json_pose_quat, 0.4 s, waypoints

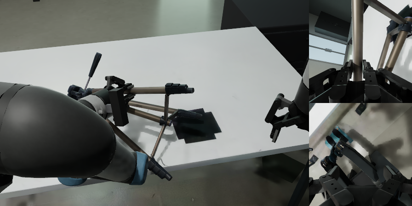R 331 -246 314, 2 1 -100, -67 -74 -2, 85. L 712 47 196, 73 -62 -29, -43 -8 -90, 19. Camera -65 107 804, 75 -13 -64, -17 -99 0
{"right": {"position": [0.331, -0.246, 0.314], "rotation": [0.007, -0.932, 0.362, -0.008], "gripper": 0.085}, "left": {"position": [0.712, 0.047, 0.196], "rotation": [0.153, -0.460, 0.660, -0.574], "gripper": 0.019}}

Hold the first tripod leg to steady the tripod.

{"left": {"position": [0.711, 0.054, 0.230], "rotation": [0.195, -0.403, 0.697, -0.560], "gripper": 0.000}}
